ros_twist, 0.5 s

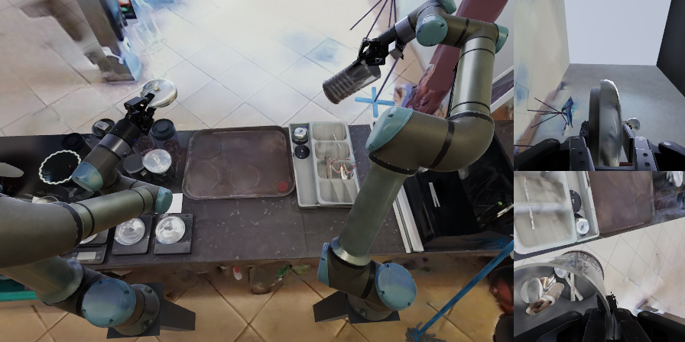R 763 -419 319, 13 60 -79, 20 76 62, 5. L 556 290 376, 90 -43 0, 0 0 100, 37. Camera -103 1 1059, 50 -3 -87, -5 -100 0

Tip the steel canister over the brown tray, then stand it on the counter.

right_twist: {linear: {x: -0.005, y: 0.030, z: -0.004}, angular: {x: 0.00, y: 0.00, z: 0.04}}
right_gripper: {position: 0.000}
left_twist: {linear: {x: 0.000, y: 0.000, z: 0.000}, angular: {x: 0.00, y: 0.00, z: 0.00}}
left_gripper: {position: 0.000}
